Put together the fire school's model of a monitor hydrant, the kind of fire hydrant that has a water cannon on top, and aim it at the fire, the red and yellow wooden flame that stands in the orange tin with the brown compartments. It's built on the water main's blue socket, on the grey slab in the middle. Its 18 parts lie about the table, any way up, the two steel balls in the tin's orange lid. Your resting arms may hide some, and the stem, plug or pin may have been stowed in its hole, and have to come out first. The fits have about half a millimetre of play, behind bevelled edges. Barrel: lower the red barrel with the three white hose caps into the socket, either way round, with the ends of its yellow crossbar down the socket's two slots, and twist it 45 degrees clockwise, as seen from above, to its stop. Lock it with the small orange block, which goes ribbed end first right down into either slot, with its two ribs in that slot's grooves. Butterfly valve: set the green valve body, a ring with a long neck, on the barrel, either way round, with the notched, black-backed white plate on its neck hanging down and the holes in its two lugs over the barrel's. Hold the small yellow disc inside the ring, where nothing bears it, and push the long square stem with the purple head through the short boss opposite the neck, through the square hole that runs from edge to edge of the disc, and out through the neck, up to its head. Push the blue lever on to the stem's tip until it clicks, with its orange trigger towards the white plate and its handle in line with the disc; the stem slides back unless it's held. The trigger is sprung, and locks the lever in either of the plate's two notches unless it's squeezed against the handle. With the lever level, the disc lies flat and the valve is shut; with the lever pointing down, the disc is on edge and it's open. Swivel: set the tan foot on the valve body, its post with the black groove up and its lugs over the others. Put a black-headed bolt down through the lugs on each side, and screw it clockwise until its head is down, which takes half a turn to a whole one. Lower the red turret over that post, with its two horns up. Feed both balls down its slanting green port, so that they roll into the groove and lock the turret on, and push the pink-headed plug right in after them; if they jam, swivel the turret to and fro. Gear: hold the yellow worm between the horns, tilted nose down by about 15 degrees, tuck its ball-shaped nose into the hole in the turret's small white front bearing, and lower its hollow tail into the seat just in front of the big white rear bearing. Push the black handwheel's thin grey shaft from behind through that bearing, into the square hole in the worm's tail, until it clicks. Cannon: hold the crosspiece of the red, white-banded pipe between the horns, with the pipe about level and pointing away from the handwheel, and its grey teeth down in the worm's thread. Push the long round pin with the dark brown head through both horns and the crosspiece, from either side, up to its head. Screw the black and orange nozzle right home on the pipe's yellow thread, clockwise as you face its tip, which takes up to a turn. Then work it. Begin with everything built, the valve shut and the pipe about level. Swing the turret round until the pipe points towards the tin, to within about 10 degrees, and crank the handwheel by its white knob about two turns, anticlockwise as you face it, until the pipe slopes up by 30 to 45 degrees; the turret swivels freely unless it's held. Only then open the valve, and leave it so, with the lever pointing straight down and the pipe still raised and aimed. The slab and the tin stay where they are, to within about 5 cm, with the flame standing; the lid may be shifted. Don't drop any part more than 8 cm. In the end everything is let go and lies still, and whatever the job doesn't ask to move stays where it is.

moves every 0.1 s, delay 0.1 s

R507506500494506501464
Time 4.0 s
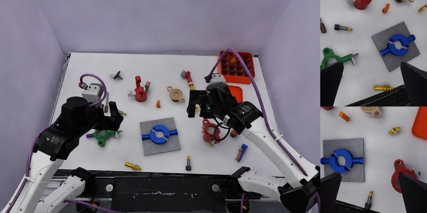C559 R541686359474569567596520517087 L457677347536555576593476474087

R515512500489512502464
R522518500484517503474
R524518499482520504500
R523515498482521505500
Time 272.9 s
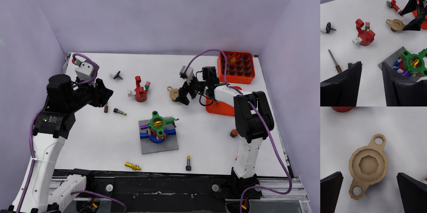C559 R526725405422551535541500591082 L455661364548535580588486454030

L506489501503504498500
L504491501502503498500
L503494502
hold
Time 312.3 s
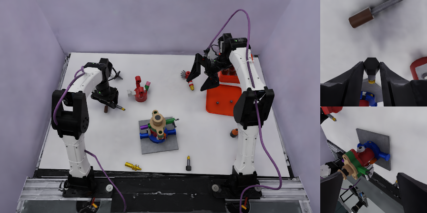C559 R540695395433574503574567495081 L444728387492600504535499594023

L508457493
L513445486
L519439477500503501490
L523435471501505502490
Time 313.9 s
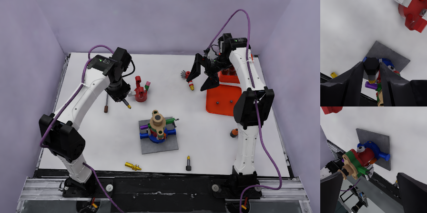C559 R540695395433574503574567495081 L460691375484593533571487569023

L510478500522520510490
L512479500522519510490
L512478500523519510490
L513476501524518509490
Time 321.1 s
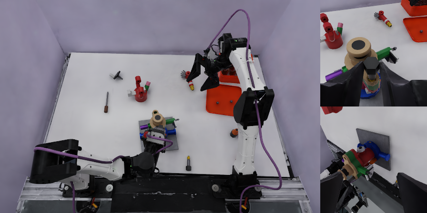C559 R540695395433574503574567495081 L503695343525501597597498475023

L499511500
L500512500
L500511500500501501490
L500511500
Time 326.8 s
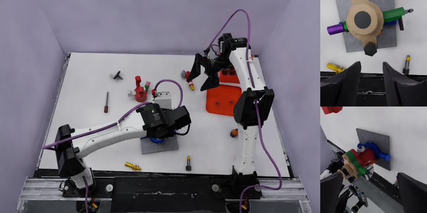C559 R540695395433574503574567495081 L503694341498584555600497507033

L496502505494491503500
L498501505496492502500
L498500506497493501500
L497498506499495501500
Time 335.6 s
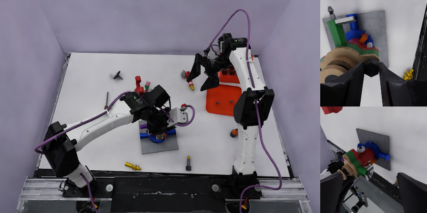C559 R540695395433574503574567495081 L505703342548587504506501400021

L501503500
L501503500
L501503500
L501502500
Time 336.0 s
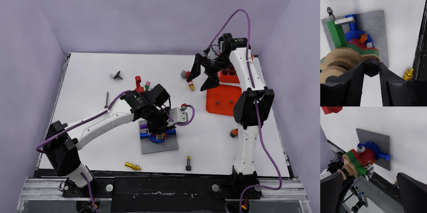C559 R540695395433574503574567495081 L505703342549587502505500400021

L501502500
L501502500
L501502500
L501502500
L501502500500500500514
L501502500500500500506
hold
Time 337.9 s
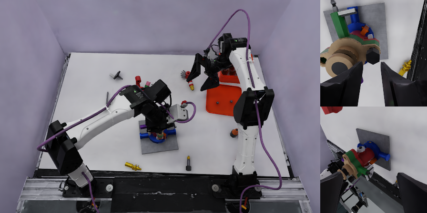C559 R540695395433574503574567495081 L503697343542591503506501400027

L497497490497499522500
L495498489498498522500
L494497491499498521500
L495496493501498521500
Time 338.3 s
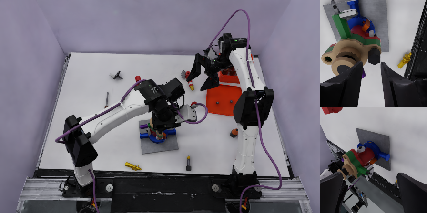C559 R540695395433574503574567495081 L506696343527596503505502400027

L496497495501499517500
L496499496500499513500
L495500496500499510500
L498499498500499508500
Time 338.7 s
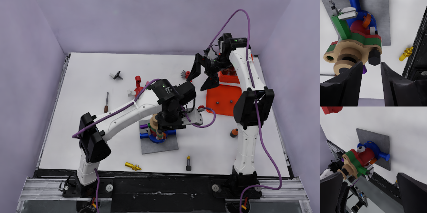C559 R540695395433574503574567495081 L507697343513599504504504400027

L501498498500499507500
L501498496500499505500
L498498495499499505500
L496496494499499503500
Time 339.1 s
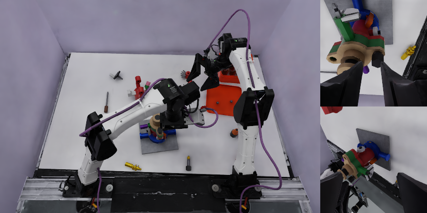C559 R540695395433574503574567495081 L508698344509599505503505400027

L496496494499499503500
L497496494
L497496494
L498497495
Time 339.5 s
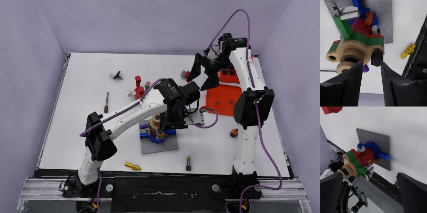C559 R540695395433574503574567495081 L508697344508600505503505400027

L498499496
L499500498
hold
hold
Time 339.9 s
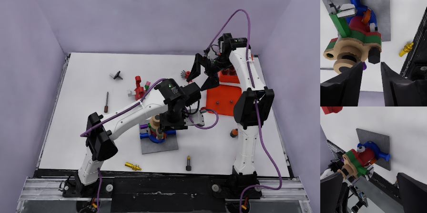C559 R540695395433574503574567495081 L507697342507600505504504400027

hold
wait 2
L501506501498499502500
L502512502496498505500
L502512501496498505500
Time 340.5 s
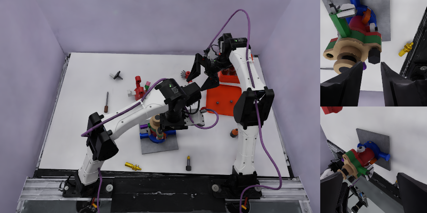C559 R540695395433574503574567495081 L508697343506600504504504400027

L497514500496499505500
L493511498497499503500
L491508497
L491508497
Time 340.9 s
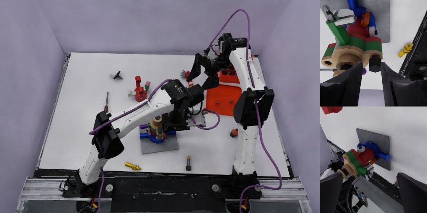C559 R540695395433574503574567495081 L508701343501600501505501400027

L492505498
L494501500500499498500
L493499500
L493496500
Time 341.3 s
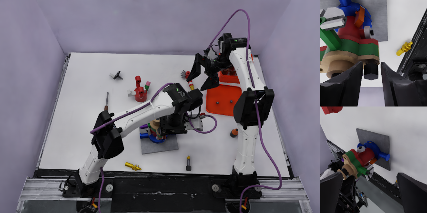C559 R540695395433574503574567495081 L506706342496600498505498400027

L494495499501500497500
L496493500501500497500
L497493500
L496493500
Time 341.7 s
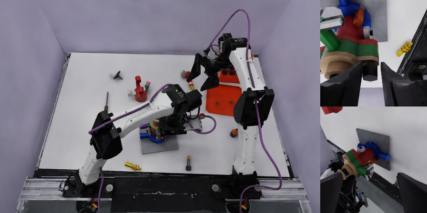C559 R540695395433574503574567495081 L505707341497600498505499400027

L497493501
L497494500
L498495501
L498497501
hold
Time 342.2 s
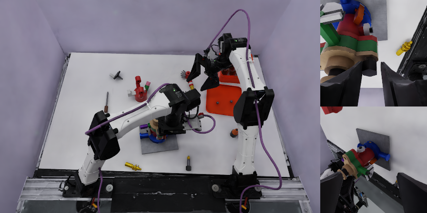C559 R540695395433574503574567495081 L505705341498600500505500400027

L500502500
L501502499
L501502499
L501501499
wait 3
L501501500500500500494
L501501500500500500494
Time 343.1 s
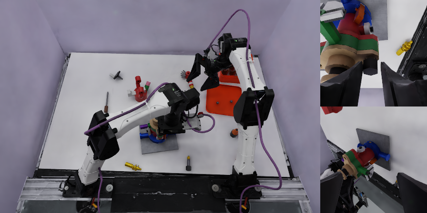C559 R540695395433574503574567495081 L504704341499600499506499400026

L500501500500500500488
L500501499500500500488
L500501499500500500489
L500501499500500500489
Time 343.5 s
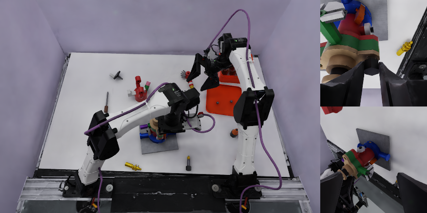C559 R540695395433574503574567495081 L504704341499600499505499400021

L500501500500500500504
hold
L499501500500508501500
L500501499500516501500
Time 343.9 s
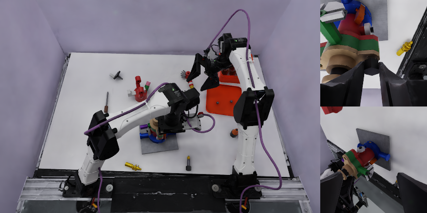C559 R540695395433574503574567495081 L504704341499600499505499400021

L499502499500523501500
L499502500501527501500
L499502499501530501500
L499502500501531501500
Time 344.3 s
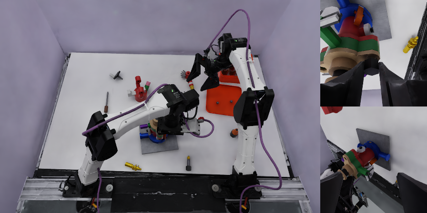C559 R540695395433574503574567495081 L504704341500600499487499401021

L499502500501532502500
L500502500501532502500
L500502500501532502500
L499502500501532501500
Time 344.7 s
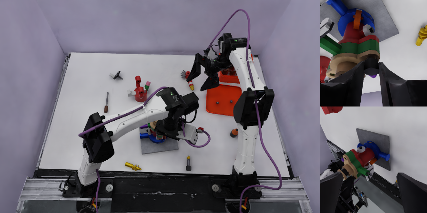C559 R540695395433574503574567495081 L504705340500600499460499408021

L499502500501532501500
L499502500501532501500
L500502501502532501500
L500502501502532502500
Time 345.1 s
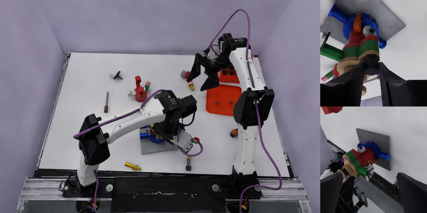C559 R540695395433574503574567495081 L503705340500600499436500423021

L500502501502532502500
L500502501502532502500
L500502501502532502500
L500502501502532502500
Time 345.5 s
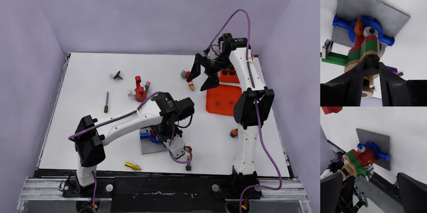C559 R540695395433574503574567495081 L503705340500600500419500441021

L500502502502532502500
L500502502502532502500
L500502502502532502500
L500502502501532501500
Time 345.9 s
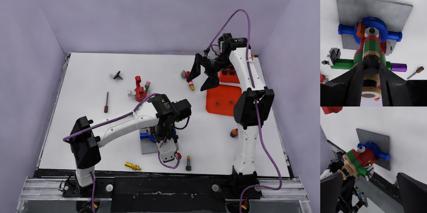C559 R540695395433574503574567495081 L502705340500600500405500470021

L500502502501524501500
L501502502501516501500
L502502502501509501500
L501502502500505501500
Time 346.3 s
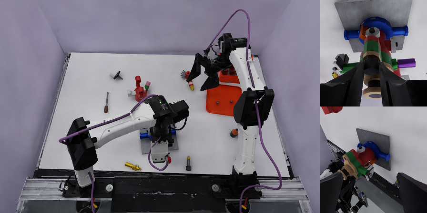C559 R540695395433574503574567495081 L502705339500600501400500491021

L500502501
hold
hold
L500502501
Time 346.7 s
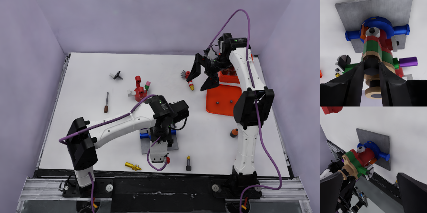C559 R540695395433574503574567495081 L502705340500600501400500494021

hold
hold
hold
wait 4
R505492492500500500460 L500501501500499500514
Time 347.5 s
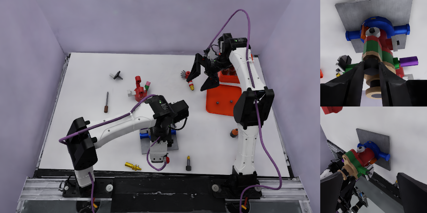C559 R540695395433574503574567495081 L502705340500600501400500495021

R511484483500500500460 L500501501500499500511
R509475472503496497465 L500492498500499501509
R505465463506491495492 L499482494
R498461459511486492495 L497468490
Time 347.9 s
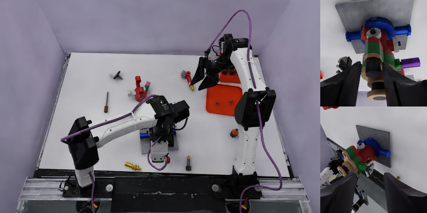C559 R540694393433574502574567495041 L503706340500600501400500495032

R492465456513482489500 L494459486
R484472456515479488500 L485455485499495498500
R482477458516478487500 L477454485498491496500
R483482462517479487500 L469457490496484492500
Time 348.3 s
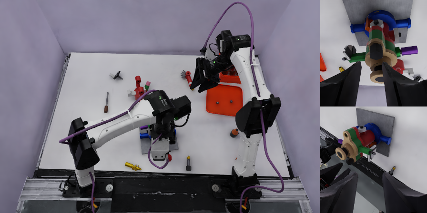C559 R537682380439579500578560516036 L503697339502600502400502494032

R485486465517480487500 L466455493496480486500
R485493466517481488500 L466458498496476483500
R485497468517481488500 L468463498497476482500
R484501470518482489500 L471473497496476484500
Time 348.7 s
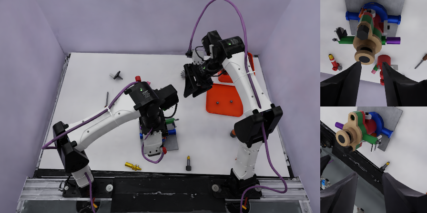C559 R529677368446584500577549541036 L495686340512599502404513476032

R482500476521482490500 L475479498495477484500
R480504478522482491500 L478480501496476483500
R479505481523482493500 L480479503497476481500
R477510483524482494500 L481478503499476480500
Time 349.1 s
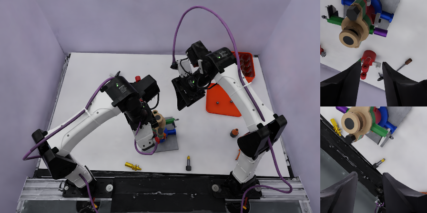C559 R522677356453588503570535562036 L486682342523597503414522454032

R475512486524483495500 L482478503499476480500
R472516489525483496500 L488480502499479482500
R470519491525484498500 L494482501499483483500
R476515499521489499500 L500487499499489487500
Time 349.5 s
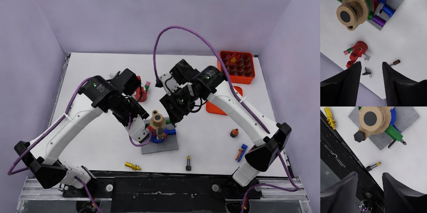C559 R516681346457590507558521578036 L479678344534594510429532437032

R476517503519492501500 L501488499499489487500
R473519506518493502500 L500486500500489487500
R478517506515495502500 L500486499500490488500
R479516506511497502500 L494483501501487486500
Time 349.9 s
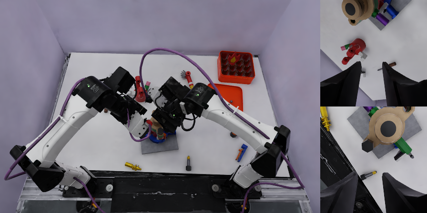C559 R509690341458590514547508588036 L477676346540591513441537428032

R480514511509500503500 L490481502501483483500
R486511512508501503500 L485480504501479481500
R489507510506501502500 L484477505501477480500
R492503509505501502500 L486476505502478479500
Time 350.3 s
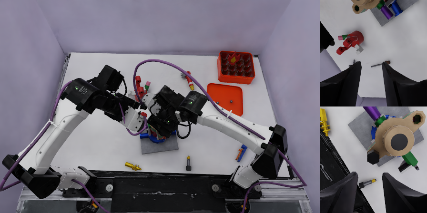C559 R505695341456588517544504590036 L472674348546586522458542420032

R494501509505501502500 L487478506501478479500
R495501508504501501500 L488479506501478478500
R496502507504501500500 L489477506502478478500
R497501505503501500500 L489477506502478478500
